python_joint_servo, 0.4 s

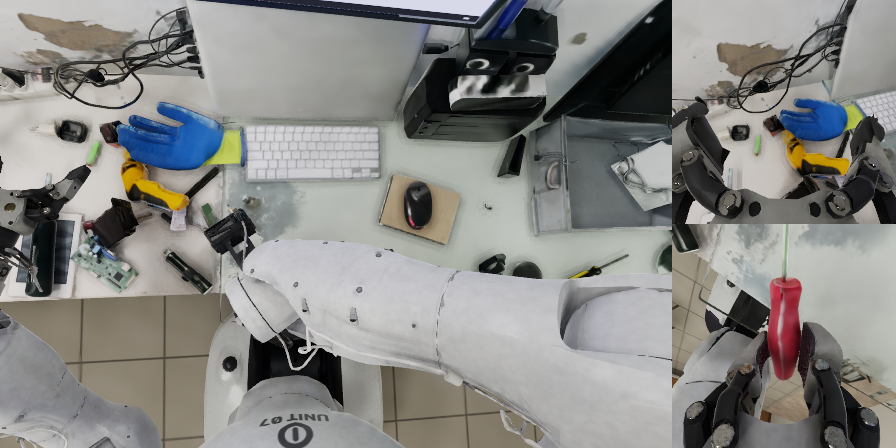R joints -130 94 140 -109 77 30 32, 277 34 102, 3 9 -100, 58 -81 -6, 29. L joints 83 -85 -124 -126 51 -32 -62, 459 350 225, 94 -25 -24, -25 -97 2, 120. Camera 303 1 757, 10 -12 -99, -2 -99 12
right.servo_j([-2.270, 1.637, 2.439, -1.911, 1.343, 0.516, 0.554])
right.gripper.move(0.029)
left.servo_j([1.453, -1.486, -2.157, -2.206, 0.882, -0.564, -1.080])
left.gripper.move(0.120)

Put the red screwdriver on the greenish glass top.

right.servo_j([-2.385, 1.640, 2.492, -1.881, 1.652, 0.727, 0.310])
right.gripper.move(0.000)
